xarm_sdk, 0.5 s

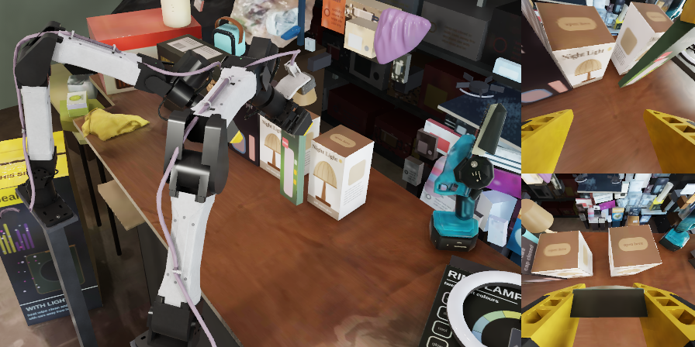R 486 -87 251, 70 -4 -72, -4 -100 1, 60. L 417 60 179, 59 -46 -66, -39 -88 27, 91. Camera -256 -856 884, 52 62 -59, 77 -64 0
right.set_servo_cartesian([486.0, -86.8, 251.2, 179.0, -44.3, -1.6])
right.set_gripper_position(540)
left.set_servo_cartesian([417.3, 60.4, 179.1, 158.0, -44.2, -8.1])
left.set_gripper_position(824)

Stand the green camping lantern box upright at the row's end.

right.set_servo_cartesian([494.0, -60.8, 245.8, 180.0, -44.7, 2.4])
right.set_gripper_position(167)
left.set_servo_cartesian([417.2, 60.4, 179.1, 158.1, -44.2, -8.2])
left.set_gripper_position(827)
